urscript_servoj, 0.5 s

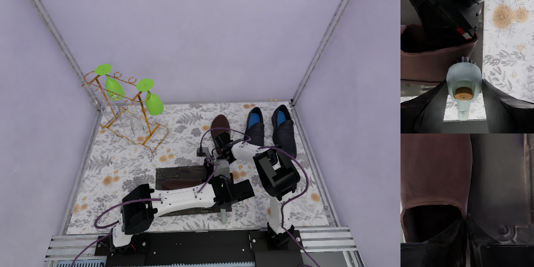R joints 27 115 68 -34 -54 -36, 249 -41 42, -28 76 -59, 82 -13 -55, 5. L joints -76 115 97 -56 -36 -75, 181 -98 107, 63 -4 -78, 5 -99 9, 43. Camera -123 -7 973, 56 -1 -83, -2 -100 0
servoj([0.4637, 2.0018, 1.1821, -0.6003, -0.9407, -0.6259]) # right
rq_move(241) # right
servoj([-1.3223, 2.0132, 1.6847, -0.9745, -0.6325, -1.3108]) # left
rq_move(135) # left

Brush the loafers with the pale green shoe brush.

servoj([0.4582, 1.9981, 1.1799, -0.5901, -0.9277, -0.6285]) # right
rq_move(255) # right
servoj([-1.2384, 1.9090, 1.5817, -1.1105, -0.6141, -1.3104]) # left
rq_move(255) # left
